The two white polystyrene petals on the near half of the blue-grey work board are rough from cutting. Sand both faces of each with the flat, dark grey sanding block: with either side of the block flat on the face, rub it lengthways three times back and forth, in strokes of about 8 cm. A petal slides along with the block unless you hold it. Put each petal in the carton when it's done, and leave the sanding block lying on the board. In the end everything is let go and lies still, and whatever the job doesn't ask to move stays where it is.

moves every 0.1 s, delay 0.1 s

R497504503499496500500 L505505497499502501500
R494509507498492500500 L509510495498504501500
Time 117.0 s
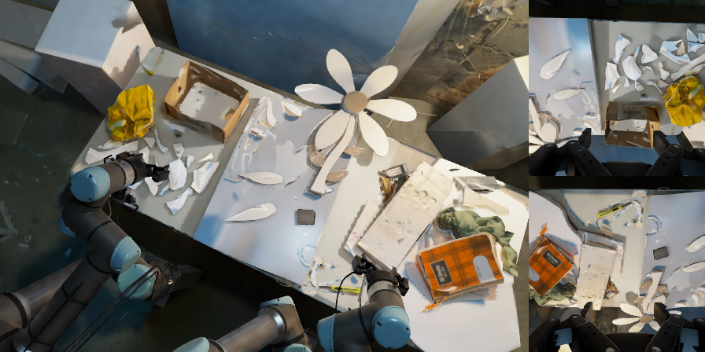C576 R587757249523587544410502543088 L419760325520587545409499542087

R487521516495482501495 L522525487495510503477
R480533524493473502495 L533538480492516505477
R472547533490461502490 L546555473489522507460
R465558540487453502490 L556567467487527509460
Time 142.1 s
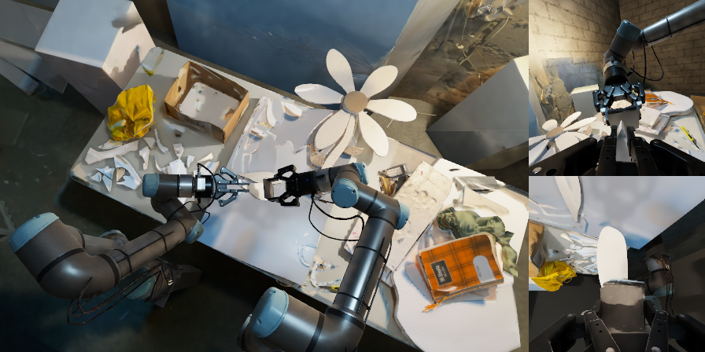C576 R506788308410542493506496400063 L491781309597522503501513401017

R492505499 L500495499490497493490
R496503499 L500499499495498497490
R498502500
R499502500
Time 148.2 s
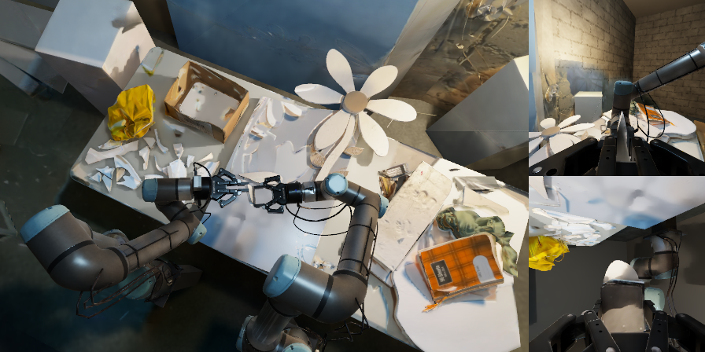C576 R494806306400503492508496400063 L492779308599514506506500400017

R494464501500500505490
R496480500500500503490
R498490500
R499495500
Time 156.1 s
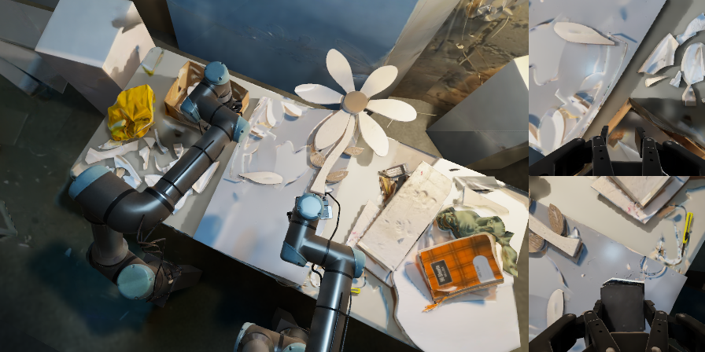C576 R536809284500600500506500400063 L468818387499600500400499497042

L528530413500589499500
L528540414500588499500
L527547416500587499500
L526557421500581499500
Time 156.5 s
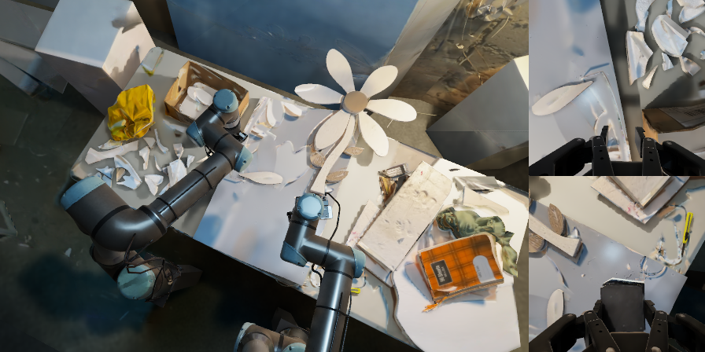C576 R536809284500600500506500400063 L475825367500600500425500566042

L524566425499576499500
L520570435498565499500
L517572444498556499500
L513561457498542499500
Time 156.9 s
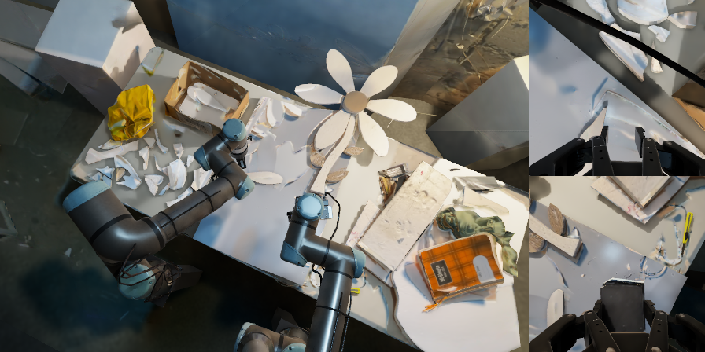C576 R536809284500600500506500400063 L481840349501600499479501598042

L510551467498532500500
L506534479499520500500
L503521487499512500500
L502511493500506500500
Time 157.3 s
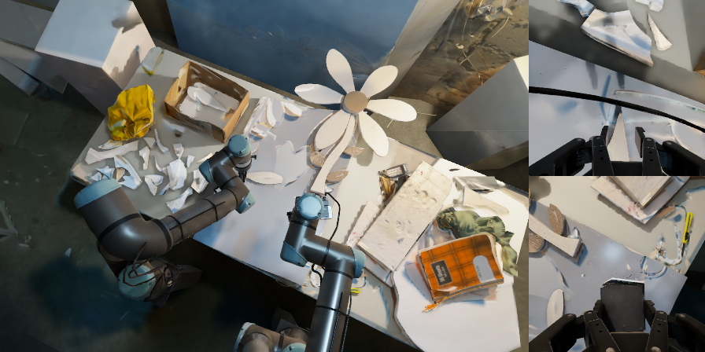C576 R536809284500600500506500400063 L484852340501600497509502600042

L501506496
L500503498
L500502499
hold
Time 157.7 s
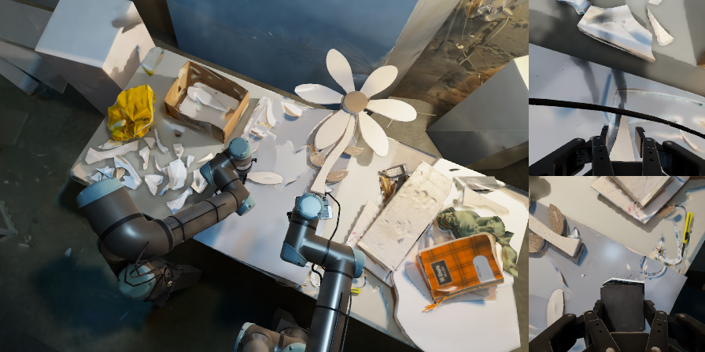C576 R536809284500600500506500400063 L484854339501600497513503599042

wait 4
L501503500500501500500
L502507500500502500500
L502511500
L501514500
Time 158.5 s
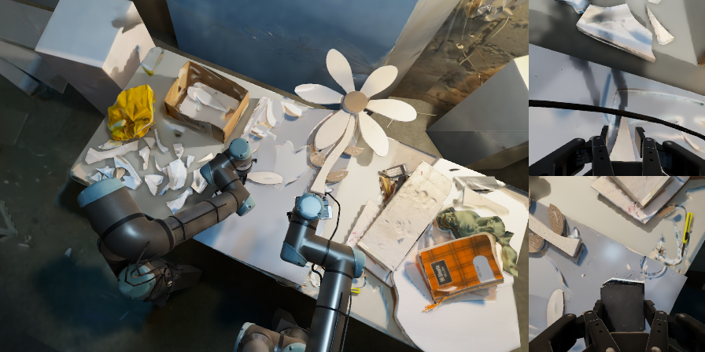C576 R536809284500600500506500400063 L484855339500600498513502599042

L501514500
L500513500
L500510500
L500507500
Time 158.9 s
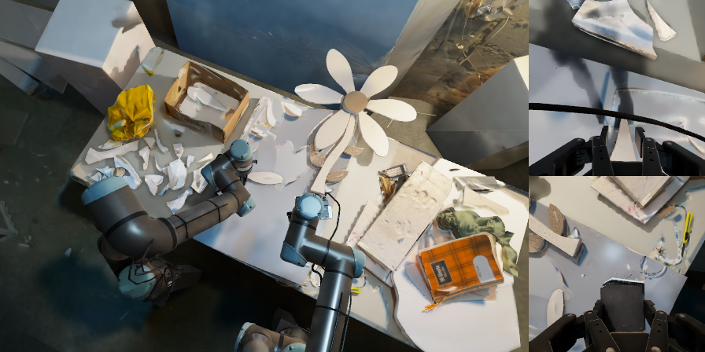C576 R536809284500600500506500400063 L485858339500600498514502599042

L500505500500500500494
L500503500500500500494
L500502500500500500486
L500501500500499500486
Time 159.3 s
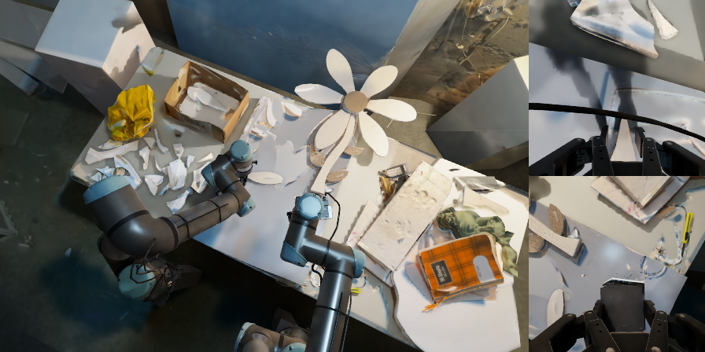C576 R536809284500600500506500400063 L485860339500600498514502599039

L500500500500499500485
L500500500500499500486
L500500500500499500487
L500500500500499500488
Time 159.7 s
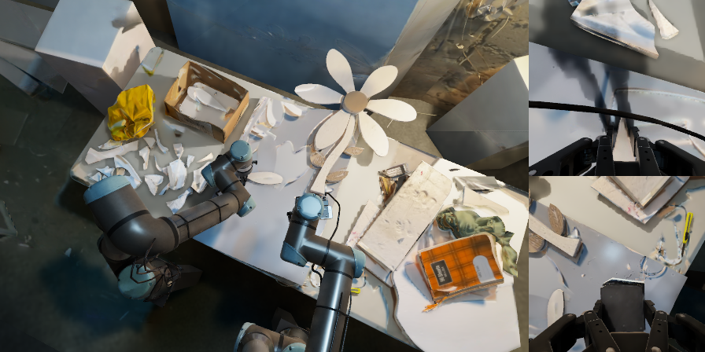C576 R536809284500600500506500400063 L485860339500600498514502599025

L500500500500499500477
L500500500500499500478
L500500499500500500479
L500500499500500500480
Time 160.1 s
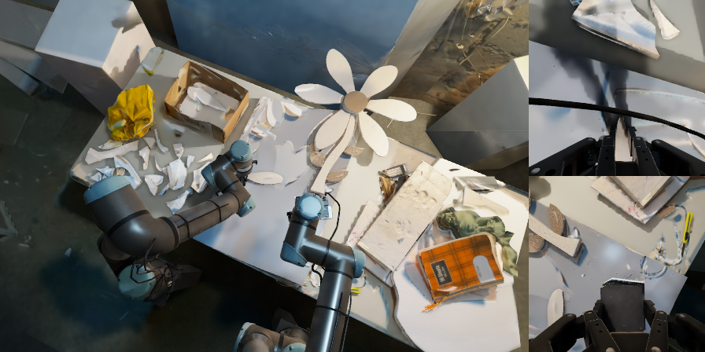C576 R536809284500600500506500400063 L485860339500600498513502599020

L500500499500500500480
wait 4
R496500502 L500493499
R492500505 L500487498
R482501512499499501490 L498474490500499499490
R474502519 L497462484500498497490
R463503526498498502490 L495453471501495495490
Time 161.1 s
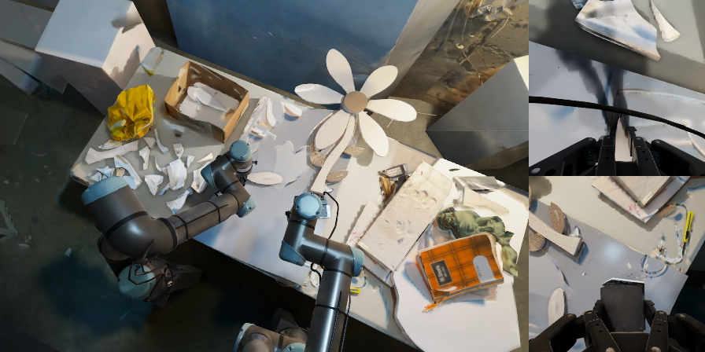C576 R534808285500600500506500400063 L484858338500600498512502599020

R454504532498497502490 L492449459501494493490
R448505536498497503490 L490449449501492491490
R445505538497496503490 L489451443501491490490
R443506538497496503490 L488455439501491488490
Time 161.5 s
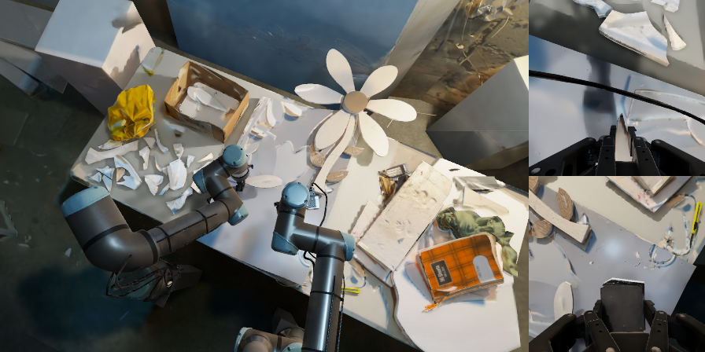C576 R524809292498600498508498400063 L483846329505600498508501600020

R442507538497496503490 L488458438501490486490
R440511533498497502490 L489463441501491485490
R439516529498497502490 L490467444501492485490
R441521520 L492474455500493487490
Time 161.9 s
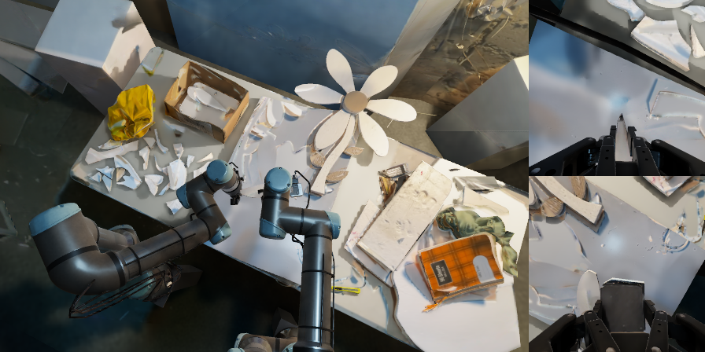C576 R510811301496600496512496401063 L480836315516599500500500600020

R444525514 L494480465500495490490
R454524508 L496487477500497493490
R464521504 L498492487500498496490
R476515502 L499495493
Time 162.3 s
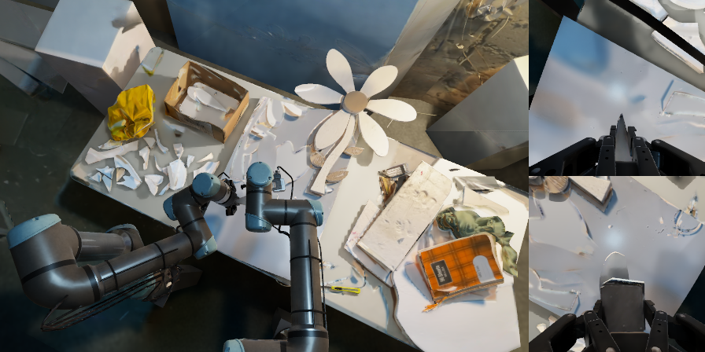C576 R497816305495600495513496401063 L478831305525597501495500600020

R485510501 L500497497
R492507500 L500498498
R496504500
R498503499
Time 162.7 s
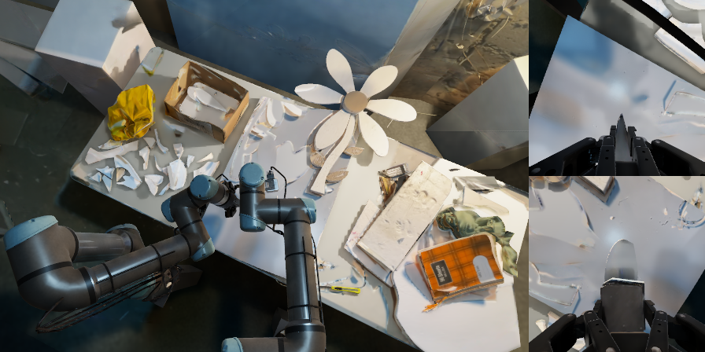C576 R493818305495600495513496401063 L478830304526597502494500600020

R499502499
hold
hold
hold
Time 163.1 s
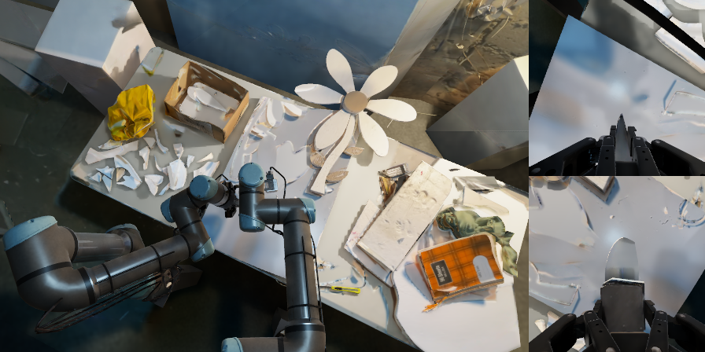C576 R492819305495600495513496401063 L478830304526597502494500600020

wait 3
R502510500
R504521500500499500490
R504526500
R505527501500498500490
R504522501
R503517500
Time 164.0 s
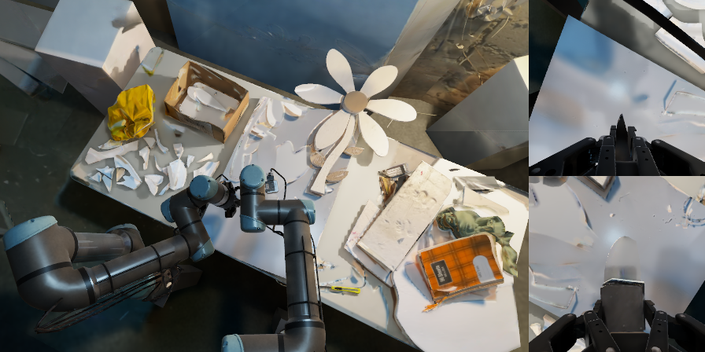C576 R493824305495600495514496401063 L478830304526597502494500600020

R517512502
R531508504500499501490
R553507508500499502490
R570508510
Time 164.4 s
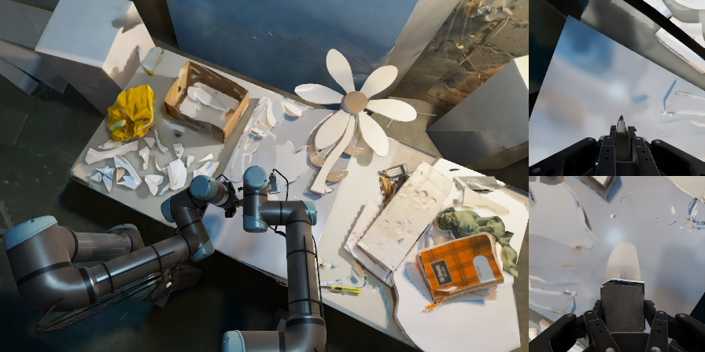C576 R496828306495600495515495401063 L478830304526597502494500600020

R570508510500500503490
R564508509500500503490
R535506505500500504490
R508505501500500504490
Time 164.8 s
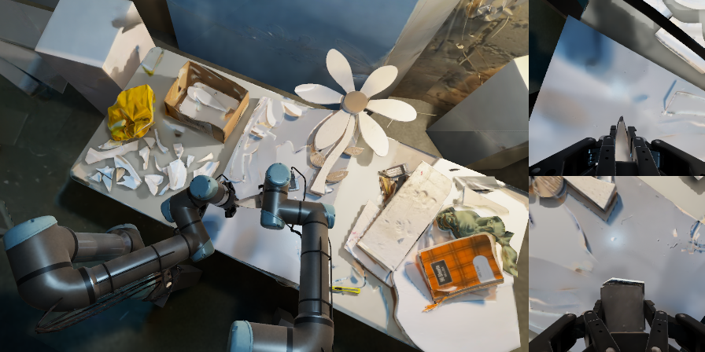C576 R512830308493600495515496401063 L478830304526597502494500600020

R473502496500500506490
R446500492499500508490
R431498489499500509490
R424497488499500509490
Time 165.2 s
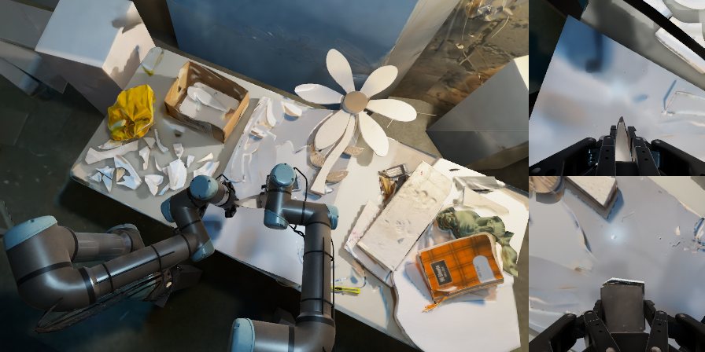C576 R509831308488599494516496401063 L478830304526597502494500600019

R441497490499500507490
R459497493500500506490
R495501499500500504490
R526504503500500504490
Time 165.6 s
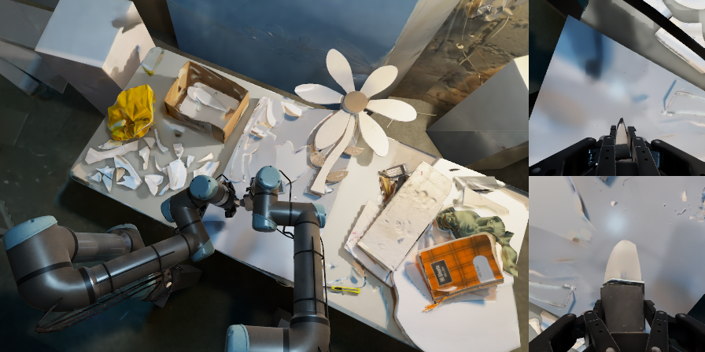C576 R494830305482598493516496401063 L478830304526597502494500600019

R553510508500500503490
R572516511500500503490
R570518510500500503490
R563518508500500504490
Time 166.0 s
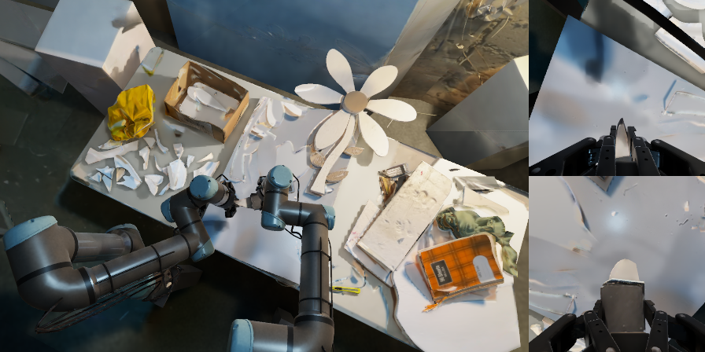C576 R504832307479598494516497401063 L478830304526597502494500600019

R534512504500500504490
R508506500500500504490
R473498496500500506490
R447492492500500508490
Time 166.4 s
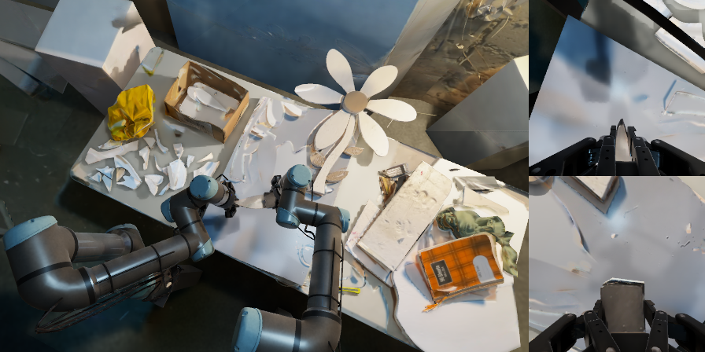C576 R514835308476597494516497401063 L478830304526597502494500600019

R432487490499500509490
R425484488499500509490
R441487491499500507490
R460491493500500505490
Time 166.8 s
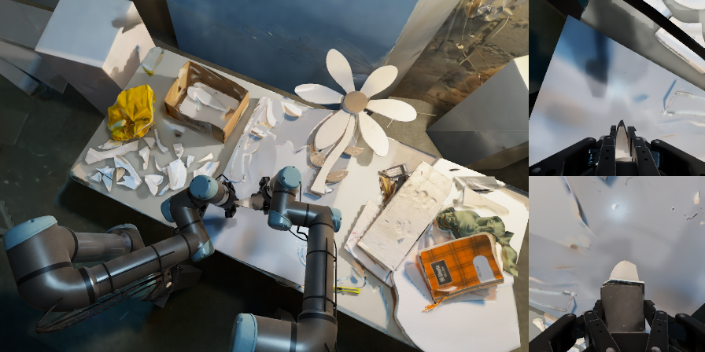C576 R500833306469595493516498401063 L478830304526597502494500600019

R495501498500500504490
R524509503500500504490
R550519507500500504490
R568527511500500503490
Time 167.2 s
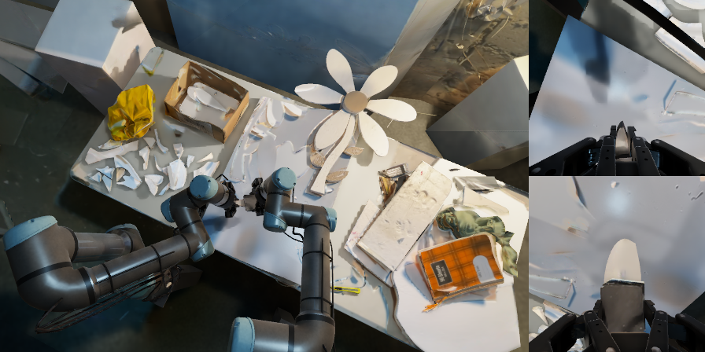C576 R495833306465594493516498401063 L478830304526597502494500600019

R566528510500500503490
R560527509500500503490
R532517504500500504490
R507507501500500504490
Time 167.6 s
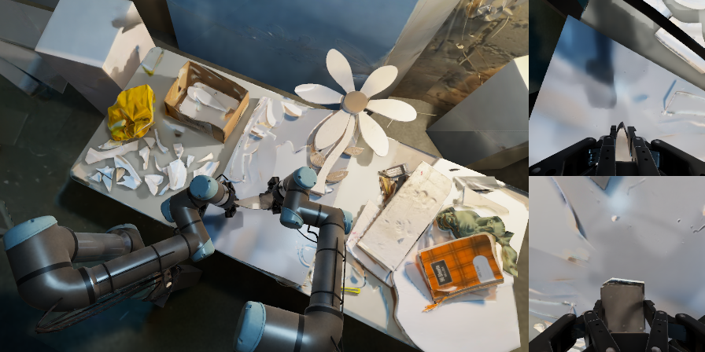C576 R510839308463593493516499401063 L478830304526597502494500600019

R474494496500500506490
R449484492500500508490
R436478490499500509490
R432475489499500509490
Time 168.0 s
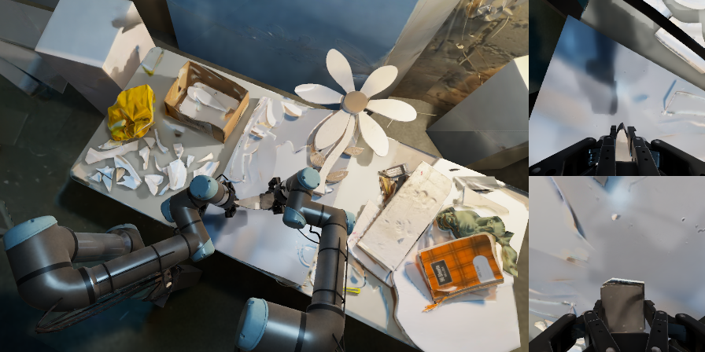C576 R507839308459591493516499401063 L478830304526597502494500600019

R450481492499500507490
R468488494500500505490
R483493497500500503490
R492496498
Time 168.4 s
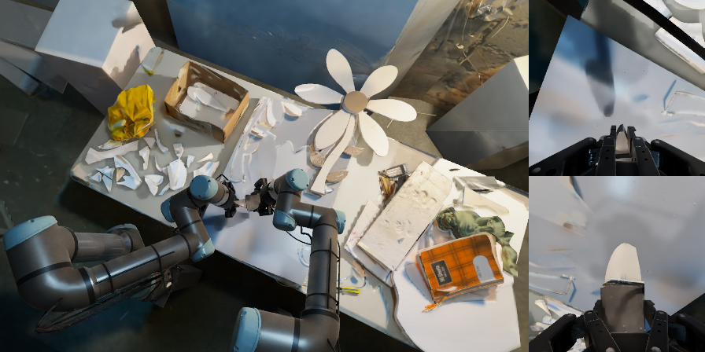C576 R494835306453588492516500401063 L478830304526597502494500600019

R496498499
R498498499
hold
hold
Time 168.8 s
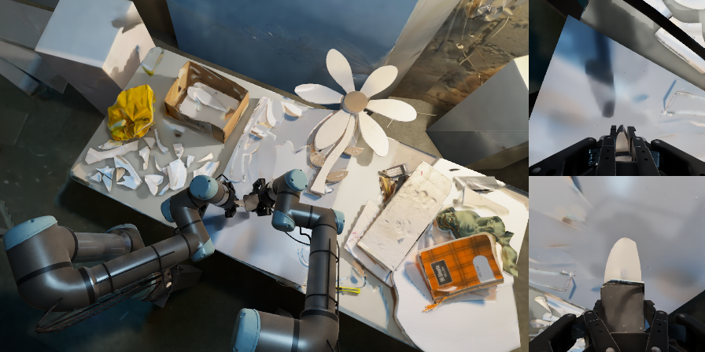C576 R493834305452587492516500401063 L478830304526597502494500600019

R513506502
R527513504500500501490
R543524507500500502490
R556533509
R555535509500500503490
R552535508500500503490
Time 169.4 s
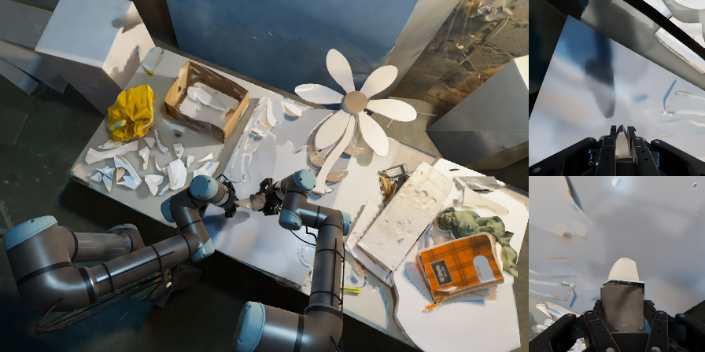C576 R501838307451587492516500401063 L478830304526597502494500600019

R540520506 L500499500500499500490
R530505505 L500499500499498500490
R527480504500500502490 L501496501498493499490
R526460503499501503490 L502493501496488499490
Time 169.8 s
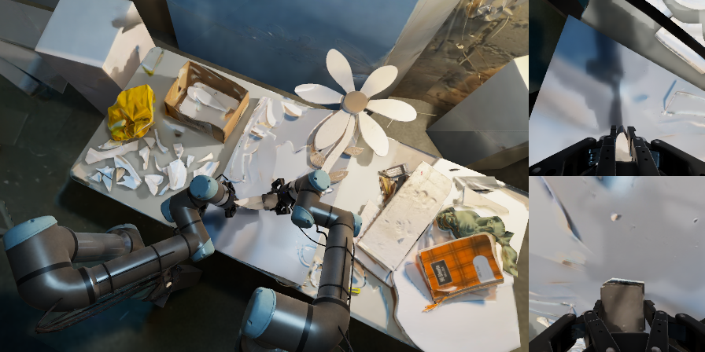C576 R511844308449586492516501401063 L478830304526597502493500600019

R529439503498502506490 L504487502492475497490
R531423503498502509490 L505481502489464496490
R531414503497503513490 L507474502484449493490
R530409503496504517490 L508469503480437492490
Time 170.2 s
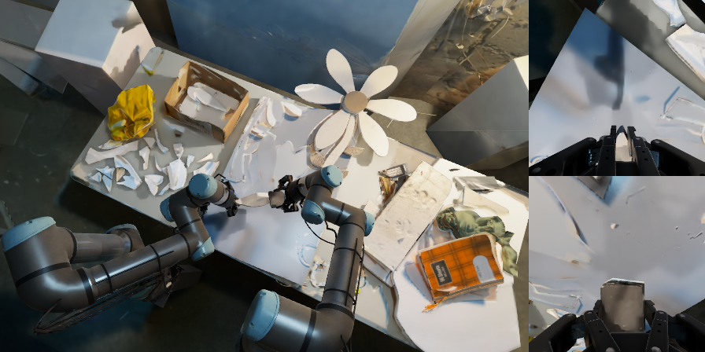C576 R518831309445583491515500401063 L479827304528596501476506597019

R528409503496505519490 L509464503474429489490
R526409502495506521490 L510460503470425487490
R521416502495506521490 L512457503463424483490
R516422502495506521490 L513454504459424479490
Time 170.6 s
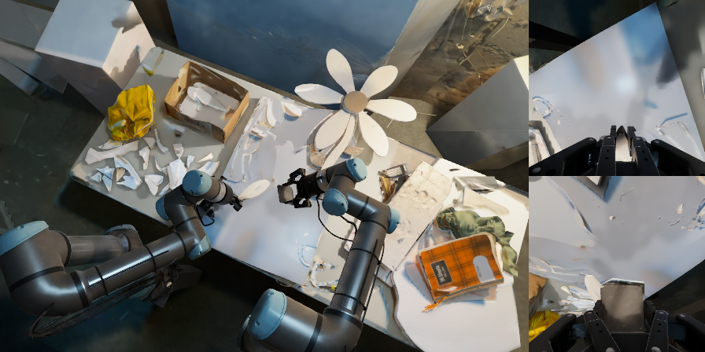C576 R524809309433573491512498401063 L481819305535593500429527566019

R510433502494506522490 L514452504454425474490
R504440502494506522490 L514450504452426471490
R499448502494506521490 L513450504448429469490
R495454502495506521490 L512449504446433467490
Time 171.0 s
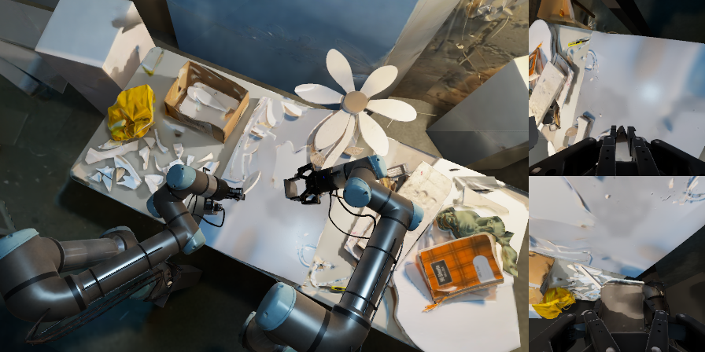C576 R527792309420560491507495400063 L485808306555583497417555499019

R485466501496505518490 L512449504442441466490
R476477501496504515490 L511448504438447463490
R463494499497503511490 L511449503435455460490
R451508498498502507490 L511449503433461458490
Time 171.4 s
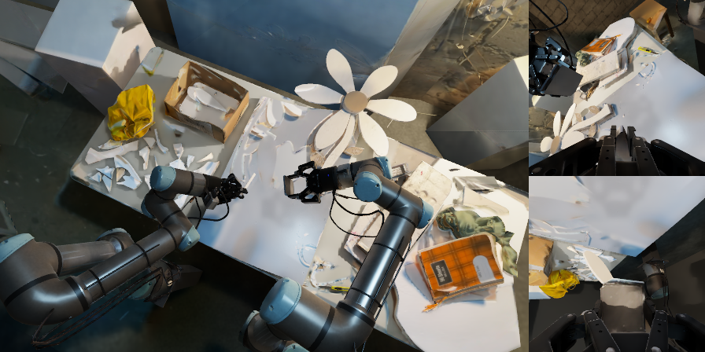C576 R523783310412546492504492400063 L488796307578563499451560436019

R446518497499501504490 L509452502436467458490
R444522496 L508454502439471459490
R453520497 L506462501448477465490
R463517497 L504469500457482471490
